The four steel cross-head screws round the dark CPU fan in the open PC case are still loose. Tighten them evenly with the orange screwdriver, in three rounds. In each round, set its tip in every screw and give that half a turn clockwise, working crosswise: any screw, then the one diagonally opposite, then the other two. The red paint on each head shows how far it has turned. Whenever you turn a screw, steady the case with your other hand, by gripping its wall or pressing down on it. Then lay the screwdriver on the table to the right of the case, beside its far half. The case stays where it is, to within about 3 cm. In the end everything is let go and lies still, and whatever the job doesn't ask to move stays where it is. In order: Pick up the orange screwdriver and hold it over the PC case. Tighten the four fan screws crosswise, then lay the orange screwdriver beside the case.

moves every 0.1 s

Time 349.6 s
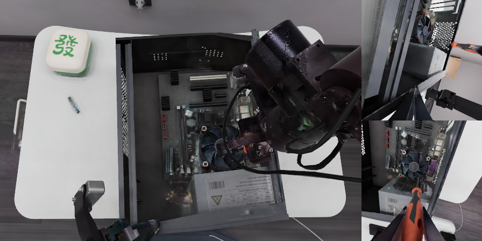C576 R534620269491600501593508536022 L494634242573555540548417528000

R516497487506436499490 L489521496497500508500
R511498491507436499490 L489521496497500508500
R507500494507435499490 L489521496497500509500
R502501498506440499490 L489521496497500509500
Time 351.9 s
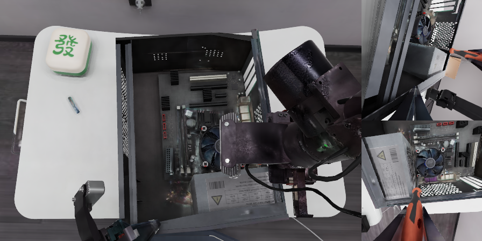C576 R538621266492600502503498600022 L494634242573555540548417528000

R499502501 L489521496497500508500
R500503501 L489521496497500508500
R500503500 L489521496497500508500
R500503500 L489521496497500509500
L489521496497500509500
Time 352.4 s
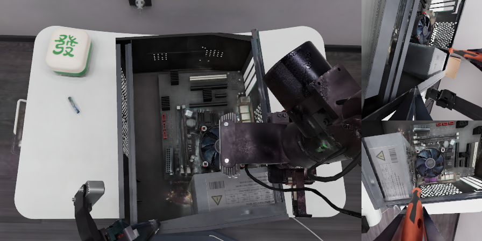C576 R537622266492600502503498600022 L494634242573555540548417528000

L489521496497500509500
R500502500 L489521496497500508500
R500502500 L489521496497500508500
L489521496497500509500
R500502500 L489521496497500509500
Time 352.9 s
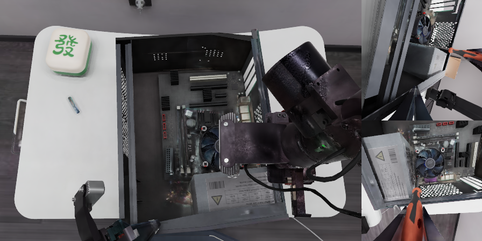C576 R537622266492600502503498600022 L494634242573555540548417528000

R500502500 L489521496497500509500
R500502500 L489521496497500508500
R500503500 L489521496497500508500
R500504500 L489521496497500508500
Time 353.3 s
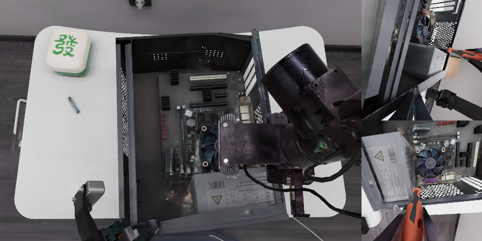C576 R537623266492600502503498600022 L494634242573555540548417528000

R500504501 L489521496497500509500
R500503501 L489521496497500509500
R500502501 L489521496497500508500
R500502501 L489521496497500508500
R499502501 L489521496497500508500
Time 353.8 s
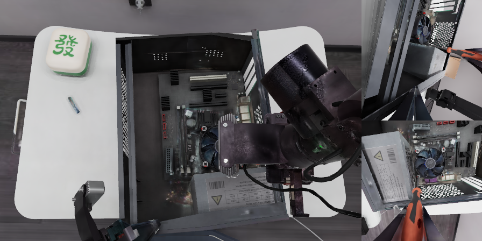C576 R537623266492600502504498600022 L494634242573555540548417528000

R499502501 L489521496497500509500
R500502501 L489521496497500509500
R500502501 L489521496497500509500
R499502501 L489521496497500508500
R499502501 L489521496497500508500
R499502500 L489521496497500508500
R499502500498522501490 L489521496497500509500
R499502500495543502490 L489521496497500509500
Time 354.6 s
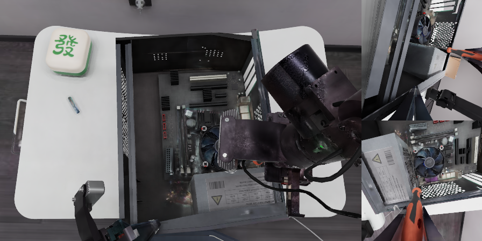C576 R538623266491600502519499598022 L494634242573555540548417528000

R499502500494559502490 L489521496497500509500
R498502499493565503490 L489521496497500508500
R498502499493568503490 L489521496497500508500
R498502500493569503490 L489521496497500508500
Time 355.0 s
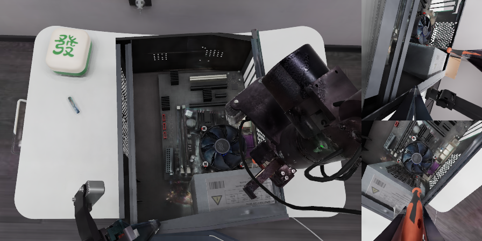C576 R538623266490600502583507556022 L494634242573555540548417528000

R498502500493569503490 L489521496497500508500
R498502500493569503490 L489521496497500509500
R498502500493569503490 L489521496497500509500
R498502500493569503490 L489521496497500509500
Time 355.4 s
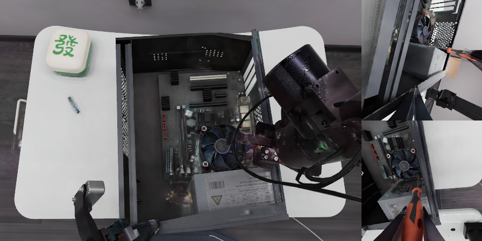C576 R537623265489599502596511474022 L494634242573555540548417528000

R498502500492568503490 L489521496497500508500
R498502500492568503490 L489521496497500508500
R498502500492569503490 L489521496497500508500
R498502500492569503490 L489521496497500509500
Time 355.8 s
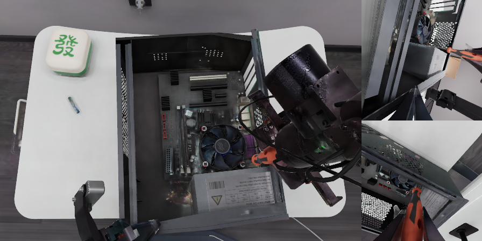C576 R536623265489599503544508410022 L494634242573555540548417528000

R498502501493564502490 L489521496497500509500
R498502500493559502490 L489521496497500509500
R498498500496536502490 L489521496497500508500
R498495500498516501490 L489521496498500508500
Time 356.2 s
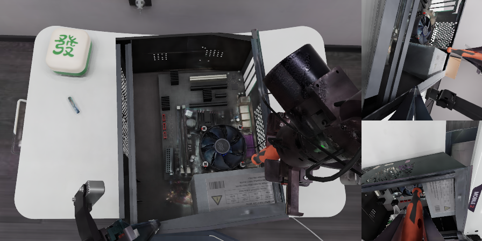C576 R536623266489599504485502401022 L494634242573555540548417528000

R498492499499504500490 L489521496498500508500
R498489499 L489521496497500509500
R500490497501483499490 L489521496497500509500
R501492497503466498490 L489521496497500509500
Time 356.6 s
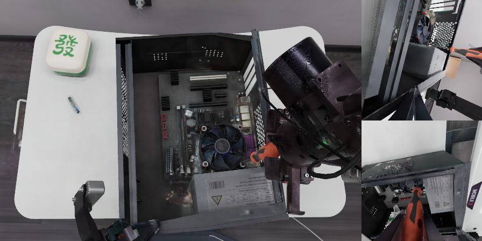C576 R535620266488599504494503400022 L494634242573555540548417528000

R501495499504453498490 L489521496497500509500
R501497502505448497490 L489521496497500509500
R501498508506441497490 L489521496497500508500
R502497513507436496490 L489521496497500508500
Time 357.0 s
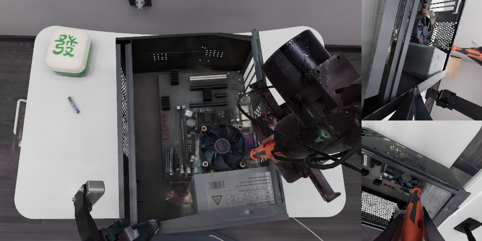C576 R535620267488599503556509418022 L494634242573555540548417528000

R503497518507433496490 L489521496497500508500
R503497520507432495490 L489521496497500509500
R503498521507431495490 L489521496497500509500
R503498521507431495490 L489521496497500509500
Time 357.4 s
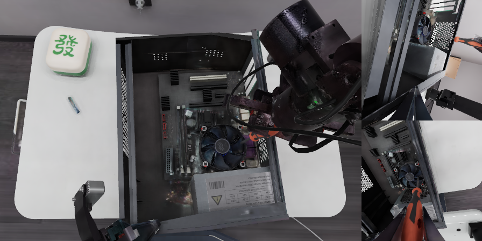C576 R536620276490599502599510486022 L494634242573555540548417528000

R503498519507432494490 L489521496497500508500
R503497517507432494490 L489521496497500508500
R502498513506431495490 L489521496497500508500
R503500510505431495490 L489521496497500508500
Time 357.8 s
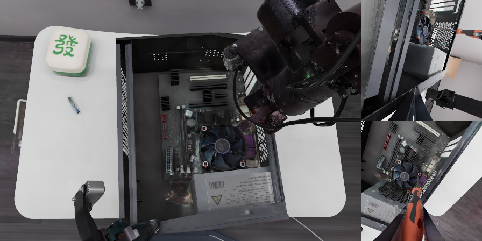C576 R537620283493600504577503564022 L494634242573555540548417528000

R502501505505436495490 L489521496497500508500
R501501502504441496490 L489521496497500509500
R500500500503463498490 L489521496497500509500
R500500499501483499490 L489521496497500509500
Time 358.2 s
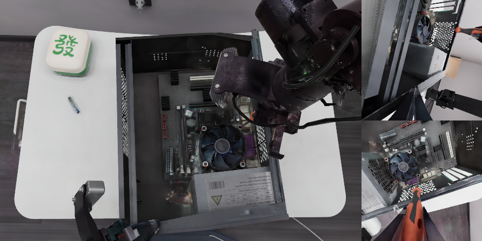C576 R537621284495600504528498596022 L494634242573555540548417528000

R500499499501495500490 L489521496497500508500
L489521496497500508500
R500498499 L489521496497500508500
R500496500 L489521496497500509500
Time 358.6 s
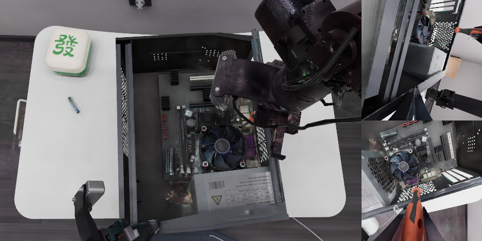C576 R537622284495600504526498597022 L494634242573555540548417528000

R500497500 L489521496497500509500
R500498499 L489521496497500509500
L489521496497500509500
L489521496497500508500
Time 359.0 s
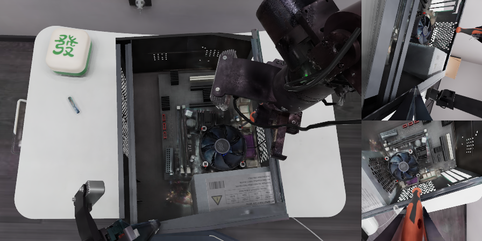C576 R537621284494600505525497597022 L494634242573555540548417528000

L489521496497500508500
L489521496497500508500
R499501500 L489521496497500509500
R498502500 L489521496497500509500
R498502500 L489521496497500508500
R499502500 L489521496497500508500
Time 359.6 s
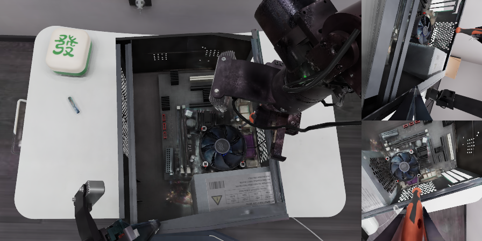C576 R536621284494600504525497597022 L494634242573555540548417528000

R500502501 L489521496497500508500
R499502501 L489521496497500509500
R499502501 L489521496497500509500
R500502501 L489521496497500509500
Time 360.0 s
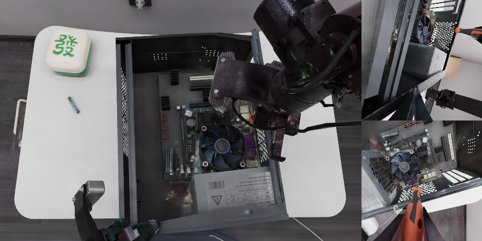C576 R536621284494600504524497597022 L494634242573555540548417528000

R500502501 L489521495497500508500
L489521496497500508500
L489521496497500508500
L489521496497500509500
R500502500 L489521496497500509500
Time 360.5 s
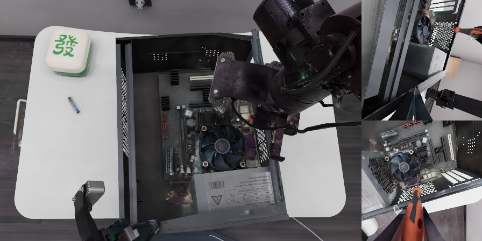C576 R536622284494600505524497597022 L494634242573555540548417528000

L489521496497500509500
L489521496497500508500
R500501501 L489521496497500508500
R500502500 L489521496497500508500
R500503500 L489521496497500509500
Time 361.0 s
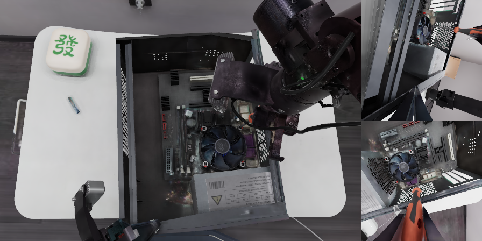C576 R536623284494600505525497597022 L494634242573555540548417528000

R500504500 L489521496497500509500
R499505501 L489521496497500509500
R499503501 L489521496497500508500
R500502501 L489521496497500508500
R500503501 L489521496497500508500
R499502501 L489521496497500509500
R499502501 L489521496497500509500
R499503501 L489521496497500509500
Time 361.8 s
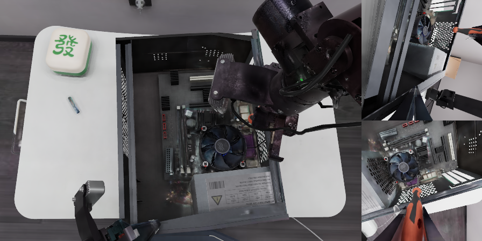C576 R536623284494600505525497597022 L494634242573555540548417528000

R499502501 L489521496497500508500
R499502501 L489521496497500508500
R499502500498521501490 L489521496497500508500
R499502500497542503490 L489521496497500509500
R499502500496557504490 L489521495497500509500
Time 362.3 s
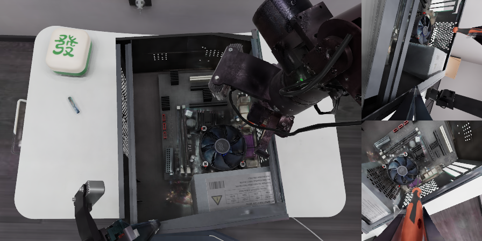C576 R536623284494600504553500585022 L494634242573555540548417528000

R498502500495562504490 L489521496497500509500
R498502500495565504490 L489521496497500508500
R499502500495566504490 L489521496497500508500
R499502500495566504490 L489521496497500508500
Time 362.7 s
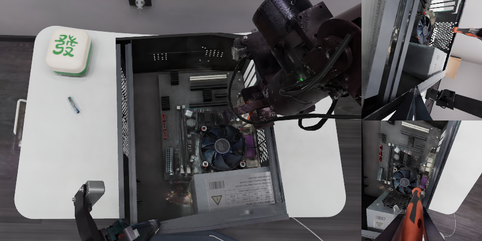C576 R536623283493600504597506522022 L494634242573555540548417528000

R499502500495566504490 L489521496497500508500
R499502500495566504490 L489521496497500508500
R498502500495566504490 L489521496497500509500
R498502500495565504490 L489521496497500509500
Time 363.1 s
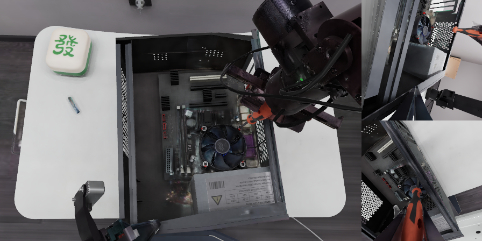C576 R535623283492600505583510445022 L494634242573555540548417528000

R499502500495565504490 L489521496497500509500
R499502500495566504490 L489521496497500508500
R499502500495566504490 L489521495497500508500
R499502500495561504490 L489521496497500508500
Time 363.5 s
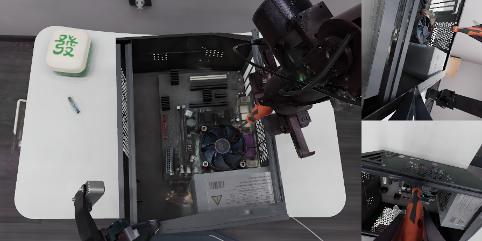C576 R535623283492599506518508402022 L494634242573555540548417528000

R499502500495556504490 L489521496497500509500
R499499499497535502490 L489521496497500509500
R499496499498516501490 L489521496497500509500
R499493499499505500490 L489521496497500509500
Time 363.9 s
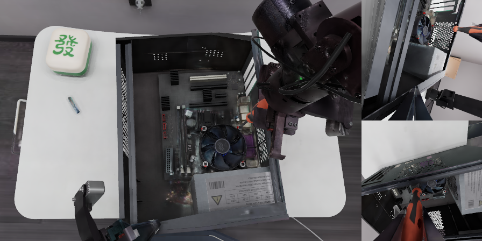C576 R534623284492599507479505402022 L494634242573555540548417528000

R499490498 L489521496497500508500
R500490497500483499490 L489521496497500508500
R501491497501466497490 L489521496497500508500
R499494494502454497490 L489521496497500509500
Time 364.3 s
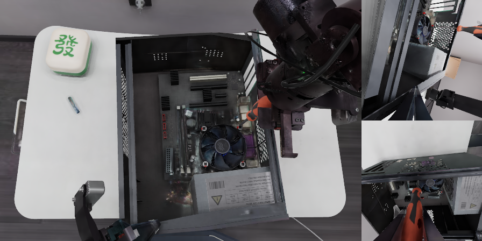C576 R534620284492599506503506400022 L494634242573555540548417528000

R498497493503450497490 L489521496497500509500
R493498488503444496490 L489521496497500509500
R490497486504440496490 L489521496497500508500
R487497482504437497490 L489521496497500508500
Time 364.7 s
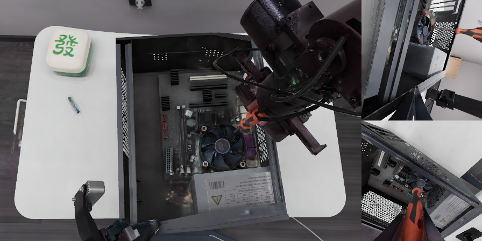C576 R531620279491600504566509425022 L494634242573555540548417528000

R487497481504437497490 L489521496497500508500
R485497480505436497490 L489521496497500508500
R484497480505436498490 L489521496497500508500
R484496482505437498490 L489521496497500509500
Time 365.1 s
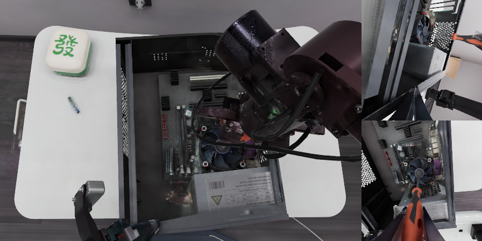C576 R526620272492600502599509495022 L494634242573555540548417528000

R484496483505437498490 L489521496497500509500
R486497484505437498490 L489521496497500509500
R489497486505437498490 L489521496497500508500
R493498490506437498490 L489521496497500508500
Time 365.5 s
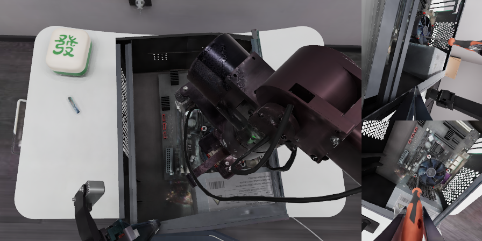C576 R520620267492600501574505567022 L494634242573555540548417528000

R495499493506436498490 L489521496497500509500
R498500497506440498490 L489521496497500509500
R499500500505445499490 L489521496497500508500
R500500500503466499490 L489521496497500508500
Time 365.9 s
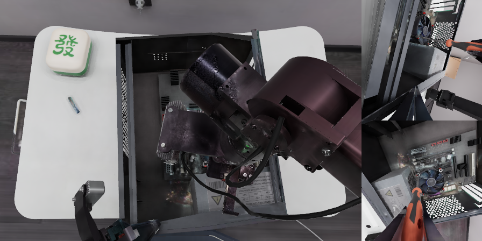C576 R519621267493600502515499599022 L494634242573555540548417528000

R500499500502485500490 L489521496497500508500
R500499499501496500490 L489521496497500509500
R500498499 L489521496497500509500
R501497499 L489521496497500509500
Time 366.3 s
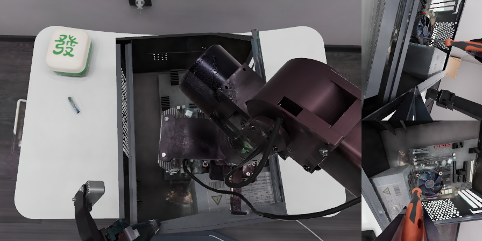C576 R519622267493600502508499600022 L494634242573555540548417528000

R501497499 L489521496497500508500
R501497499 L489521496497500508500
R500498499 L489521496497500508500
L489521496497500509500
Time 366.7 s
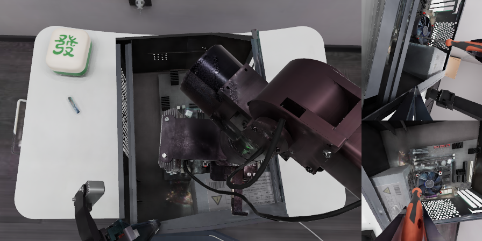C576 R519621267493600502507498600022 L494634242573555540548417528000

L489521496497500509500
L489521496497500509500
L489521496497500508500
L489521496497500508500
R498500500 L489521496497500508500
R497501499 L489521496497500508500
R498502499 L489521496497500509500
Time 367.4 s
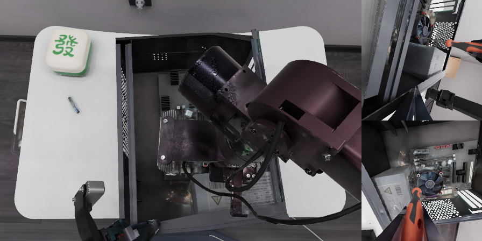C576 R519621266493600502506498600022 L494634242573555540548417528000

R499502500 L489521496497500509500
R499502501 L489521496497500509500
R499503501 L489521496497500508500
R500503501 L489521496497500508500
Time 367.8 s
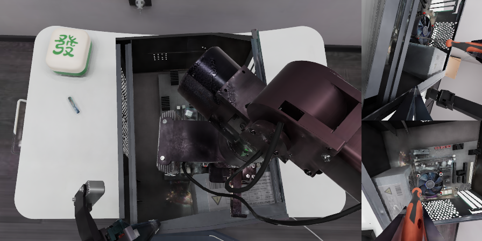C576 R519621266493600502506498600022 L494634242573555540548417528000

R500503501 L489521496497500508500
R500503501 L489521496497500509500
R500503500 L489521495497500509500
R500503500 L489521496497500509500
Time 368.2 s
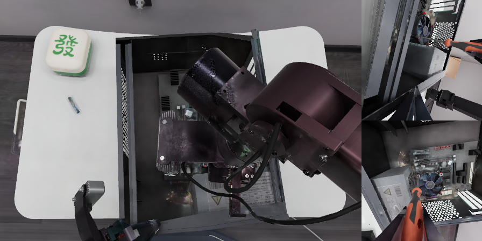C576 R519622266493600502506498600022 L494634242573555540548417528000

L489521496497500508500
L489521495497500508500
L489521496497500508500
R500502500 L489521496497500509500
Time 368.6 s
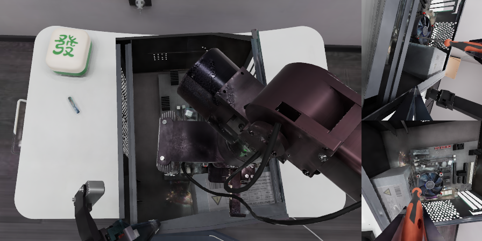C576 R519622266493600502506498600022 L494634242573555540548417527000

R500502500 L489521496497500509500
R500503500 L489521495497500509500
R500503500 L489521495497500508500
R500503501 L489521496497500508500
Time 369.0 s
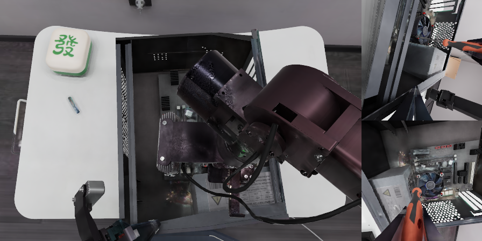C576 R519623266493600502506498600022 L494634242573555540548417527000

R500504501 L489521496497500508500
R500503501 L489521496497500509500
R500502501 L489521496497500509500
R500502500 L489521496497500509500
R500502500 L489521496497500508500
R500502501 L489521496497500508500
R499502501 L489521495497500508500
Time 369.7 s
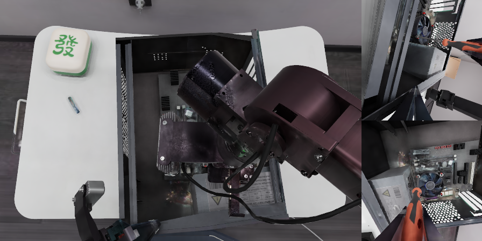C576 R519623266493600502507498600022 L494634242573555540548417527000

R499502500 L489521495497500509500
R500502500 L489521496497500509500
R499502500498520501490 L489521496497500509500
R499502500496541502490 L489521496497500508500
R499502500495557502490 L489521496497500508500
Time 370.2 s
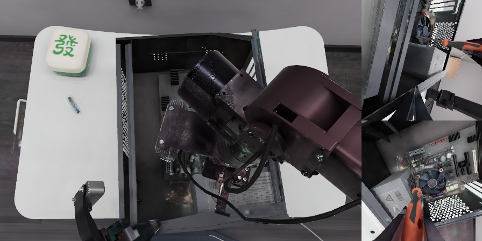C576 R519623266493600502536501593022 L494634242573555540548417527000

R499502500494563502490 L489521496497500508500
R498502500494565502490 L489521496497500509500
R498502500494566503490 L489521495497500509500
R499502500494566503490 L489521496497500509500
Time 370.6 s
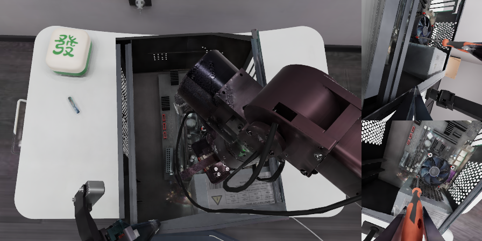C576 R519623266492600502592507539022 L494634242573555541548417527000

R499502500494566503490 L489521496497500509500
R498502500494566502490 L489521496497500508500
R498502500494566502490 L489521496497500508500
R498502500494566503490 L489521496497500508500
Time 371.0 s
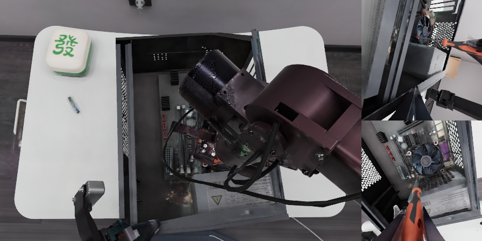C576 R518623265490600502591510460022 L494634242573555541548417527000

R498502500494566503490 L489521496497500509500
R498502500494565503490 L489521496497500509500
R498502500494566503490 L489521496497500509500
R498502500494561502490 L489521496497500508500
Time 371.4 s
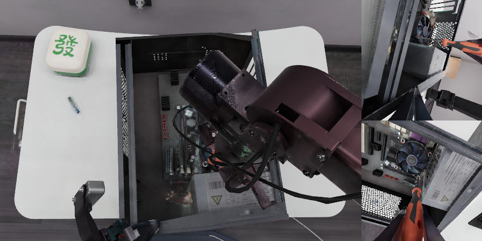C576 R517623265490599503534507406022 L494634242573555540548417527000

R498502500494557502490 L489521496497500508500
R499499500496535501490 L489521496497500508500
R499496500498516501490 L489521496497500509500
R499492499499504500490 L489521496497500509500
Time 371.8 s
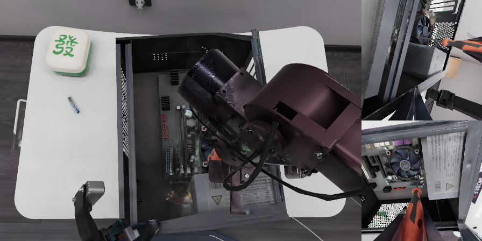C576 R517623266490599504495503400022 L494634242573555540548417527000

R499490499 L489521496497500509500
R500490498501483499490 L489521496497500508500
R501491497502466498490 L489521496497500508500
R501494499503454498490 L489521495497500508500
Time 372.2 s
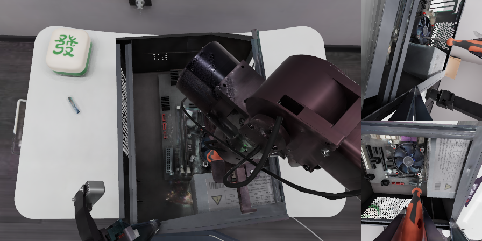C576 R517620266490599503518505402022 L494634242573555540548417527000

R502497501504451498490 L489521496497500508500
R502498505505446498490 L489521496497500509500
R502497509505442498490 L489521496497500509500
R502497514505440497490 L489521496497500509500
